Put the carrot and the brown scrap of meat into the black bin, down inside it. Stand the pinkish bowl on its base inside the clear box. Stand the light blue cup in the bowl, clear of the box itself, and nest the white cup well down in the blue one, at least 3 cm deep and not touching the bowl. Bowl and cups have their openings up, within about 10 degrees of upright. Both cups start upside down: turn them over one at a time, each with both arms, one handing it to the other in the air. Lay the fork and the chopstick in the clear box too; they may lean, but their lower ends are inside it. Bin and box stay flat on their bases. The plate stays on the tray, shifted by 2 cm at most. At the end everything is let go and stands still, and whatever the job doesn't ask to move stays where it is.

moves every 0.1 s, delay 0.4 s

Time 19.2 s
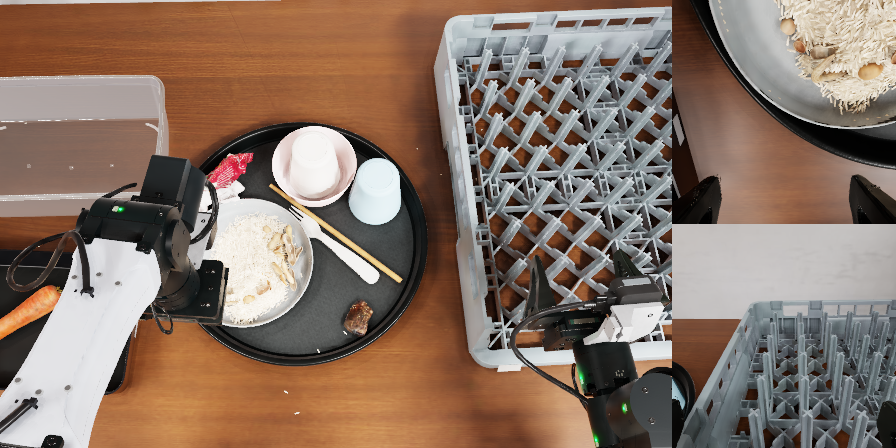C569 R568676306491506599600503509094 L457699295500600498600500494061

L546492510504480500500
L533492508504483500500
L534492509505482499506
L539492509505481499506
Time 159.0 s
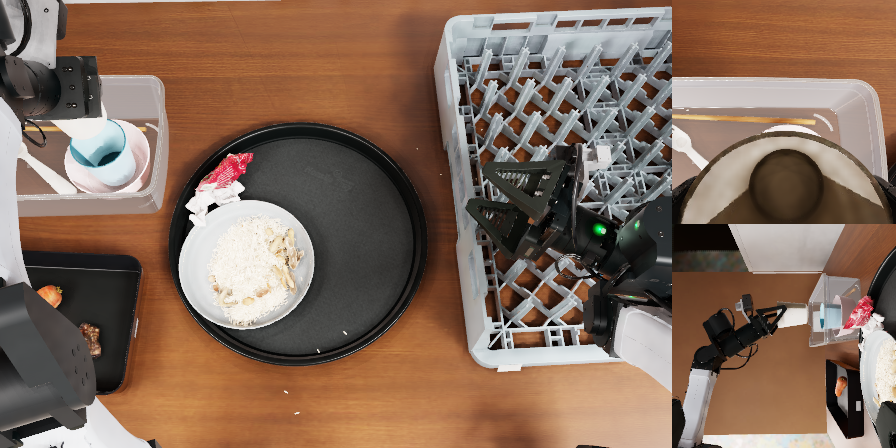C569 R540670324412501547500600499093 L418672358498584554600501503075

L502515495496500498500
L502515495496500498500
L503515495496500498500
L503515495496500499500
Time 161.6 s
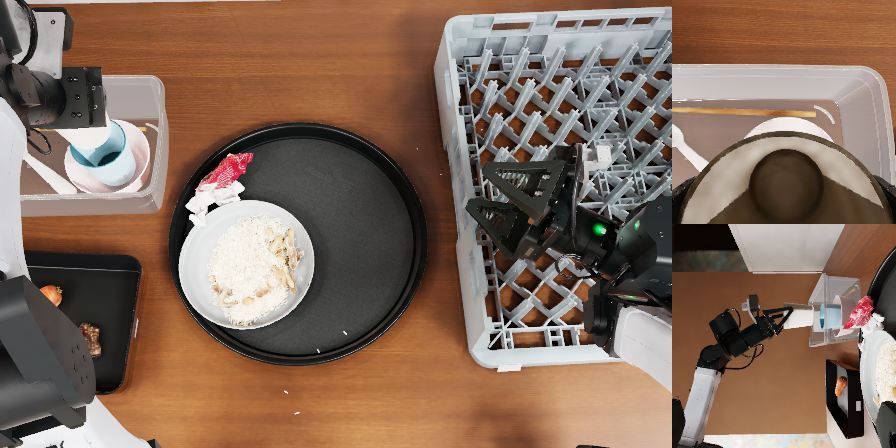C569 R540670324412501547500600499093 L418677357499585552600500503075

L501505499
L501508499
L501509499499501500500
L500508500
L500508501499501500500
L500509500
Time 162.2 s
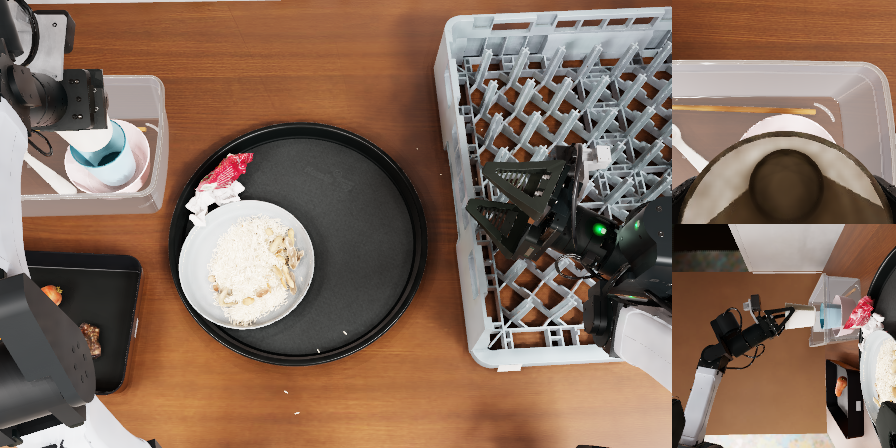C569 R540670324412501547500600499093 L419678356499586551600500503075

L500510501
L500509501
L500509501
L500509500
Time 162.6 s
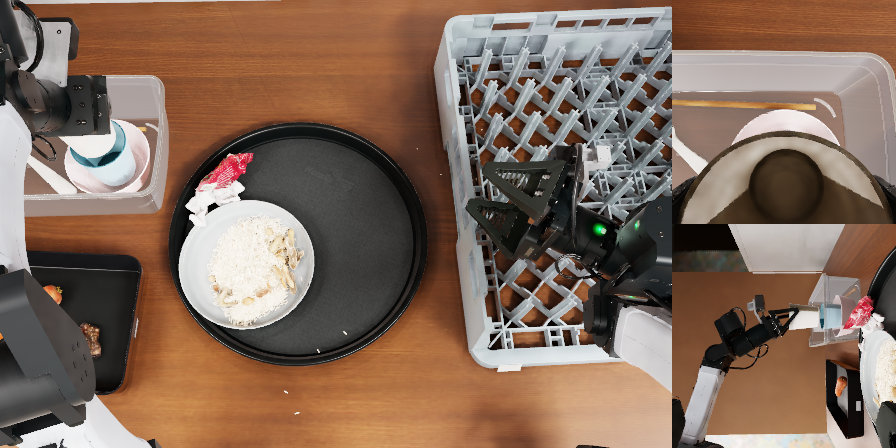C569 R540670324412501547500600499093 L419680356499587550600499503075

L500509500
L500509500
L500509501
L500508500
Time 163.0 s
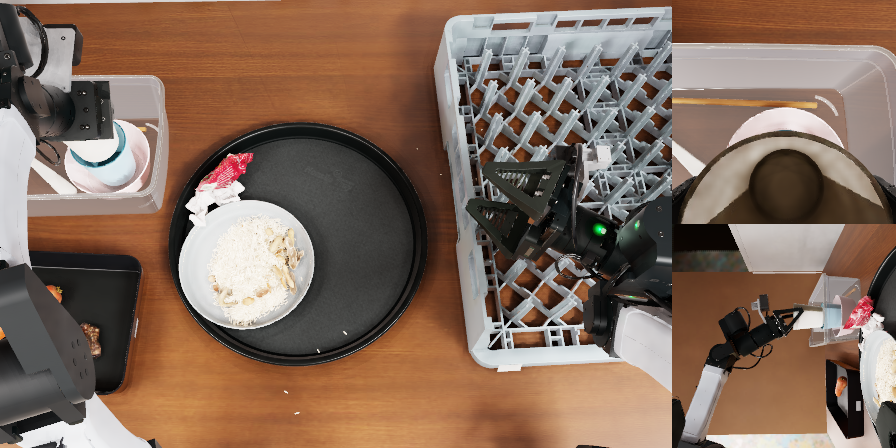C569 R540670324412501547500600499093 L419684356499587549600499502075

L500509500
L500509500
L500509500
L500509500
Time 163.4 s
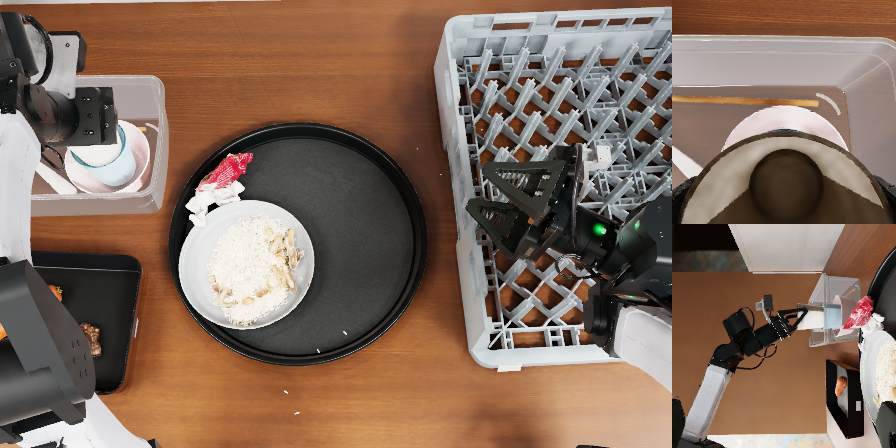C569 R540670324412501547500600499093 L419687356499587549600499502075

L499509500
L499510500
L499510500
L500510500
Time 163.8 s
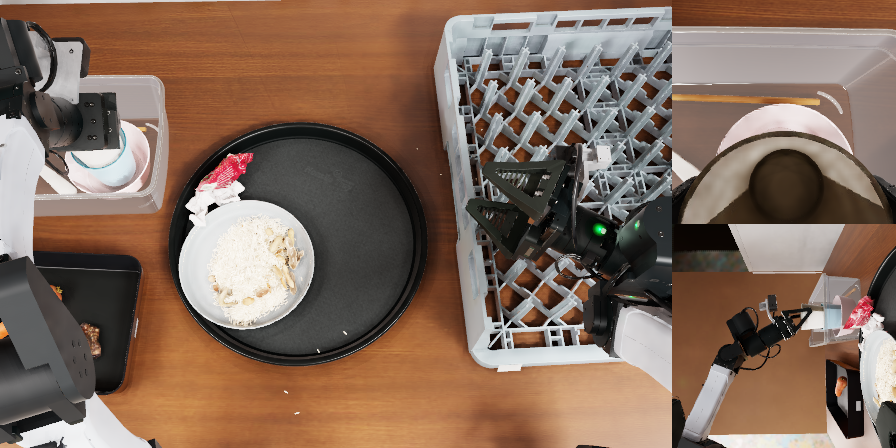C569 R540670324412501547500600499093 L419689356499587550600499502075

L499508500
L499508499
L500508499
L500509499
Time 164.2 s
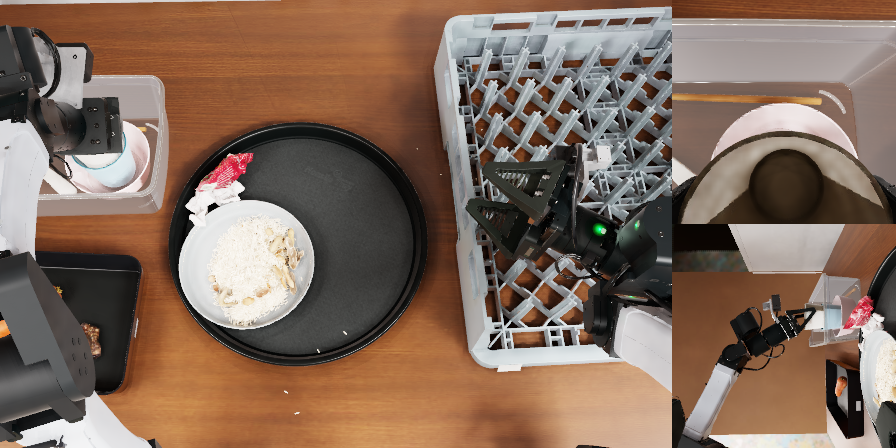C569 R540670324412501547500600499093 L419692356499587550600499502075

L500510498
L500512498
L500512497
L500500500500500500500
